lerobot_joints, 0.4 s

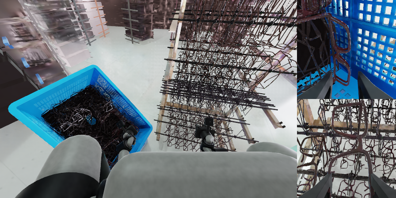R joints 43 33 8 -126 23 11 10, 420 -287 618, 89 -11 -44, -12 -99 1, 39. L joints 35 -1 6 -105 28 20 3, 457 187 519, 80 0 -59, 38 -77 51, 27. Torso joints 520. Base. Camera 66 60 1238, 70 0 -72, 0 -100 0
{"right_j1.pos": 42.9, "right_j2.pos": 33.2, "right_j3.pos": 7.7, "right_j4.pos": -125.6, "right_j5.pos": 23.4, "right_j6.pos": 11.4, "right_j7.pos": 9.9, "right_grip.pos": 43, "left_j1.pos": 34.9, "left_j2.pos": -1.4, "left_j3.pos": 5.9, "left_j4.pos": -105.0, "left_j5.pos": 28.5, "left_j6.pos": 19.9, "left_j7.pos": 2.7, "left_grip.pos": 30, "t1.pos": 520.0, "forward.pos": 0.0, "left.pos": 0.0, "turn_left.pos": 0.0}

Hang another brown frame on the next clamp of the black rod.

{"right_j1.pos": 39.3, "right_j2.pos": 29.9, "right_j3.pos": 7.8, "right_j4.pos": -122.7, "right_j5.pos": 21.5, "right_j6.pos": 17.7, "right_j7.pos": 7.2, "right_grip.pos": 38, "left_j1.pos": 34.9, "left_j2.pos": -2.0, "left_j3.pos": 6.3, "left_j4.pos": -105.2, "left_j5.pos": 28.1, "left_j6.pos": 20.4, "left_j7.pos": 2.1, "left_grip.pos": 31, "t1.pos": 520.0, "forward.pos": 0.0, "left.pos": 0.0, "turn_left.pos": 0.0}
